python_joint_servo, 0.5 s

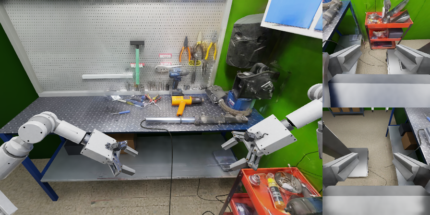R joints 132 -58 -76 -107 89 119 -30, 461 -242 218, 2 67 -74, 100 -2 1, 74. L joints 52 72 -65 -110 -67 80 22, 492 105 144, 1 -76 -65, -100 -1 0, 74. Torso joints 0. Base. Camera 103 -1 681, 83 0 -56, 0 -100 0
right.servo_j([2.308, -1.010, -1.331, -1.864, 1.555, 2.070, -0.517])
right.gripper.move(0.074)
left.servo_j([0.899, 1.258, -1.131, -1.917, -1.166, 1.398, 0.376])
left.gripper.move(0.074)
torso.move(0.000)
base.move(0.000, 0.000, 0.000)

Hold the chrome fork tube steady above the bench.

base.move(0.025, -0.001, 0.001)
